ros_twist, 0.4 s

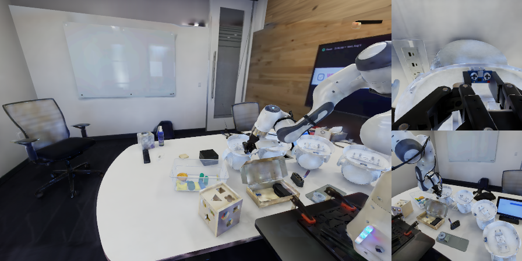R 618 28 183, 40 -1 -92, 2 100 0, 29. Camera -150 634 655, 89 -29 -35, -29 -96 3

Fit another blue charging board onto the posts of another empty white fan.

twist: {linear: {x: 0.004, y: -0.001, z: -0.009}, angular: {x: 0.00, y: 0.00, z: 0.00}}
gripper: {position: 0.000}
